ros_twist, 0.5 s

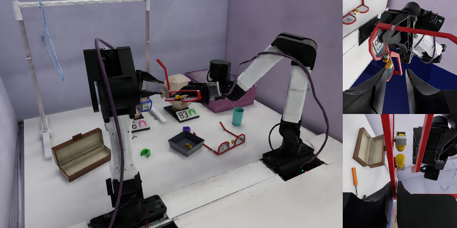R 249 38 221, -17 99 0, 33 6 94, 4. L 256 102 273, 5 -94 -34, 31 -31 90, 29. Camera -466 417 610, 78 -39 -49, -45 -89 1

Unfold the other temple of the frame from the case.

right_twist: {linear: {x: 0.000, y: 0.000, z: 0.000}, angular: {x: 0.00, y: 0.00, z: 0.00}}
right_gripper: {position: 0.000}
left_twist: {linear: {x: -0.001, y: -0.012, z: -0.011}, angular: {x: -0.01, y: 0.08, z: 0.03}}
left_gripper: {position: 0.030}
